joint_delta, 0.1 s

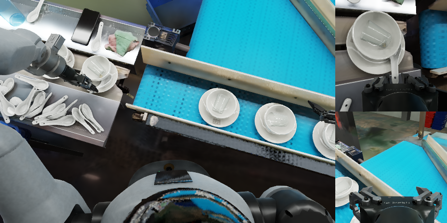R joints -142 49 112 120 55 -30 -49, 302 -474 216, 78 29 -55, 36 -93 1, 102. L joints 121 71 -18 -90 -132 24 46, 430 276 36, -10 -36 -93, -38 -85 37, 28. Camera 98 10 883, 26 -2 -97, -6 -100 0

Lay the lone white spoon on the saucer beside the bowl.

L473501511501510517520532
